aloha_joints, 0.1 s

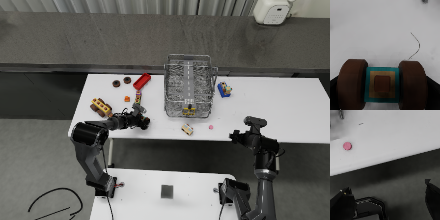R joints -12 48 -44 2 61 0, 197 -328 199, 49 -8 -87, -19 -98 -2, 80. L joints -13 104 -41 78 -12 -63, 361 161 26, 51 -31 -80, -53 -85 0, 75. Camera -130 -2 938, 52 3 -85, 5 -100 -1
[-0.227, 1.809, -0.723, 1.368, -0.210, -1.106, 0.76, -0.213, 0.836, -0.774, 0.040, 1.063, -0.005, 0.80]

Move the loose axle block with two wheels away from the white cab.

[-0.232, 1.824, -0.722, 1.358, -0.209, -1.132, 0.62, -0.217, 0.875, -0.772, 0.004, 0.962, -0.002, 0.80]
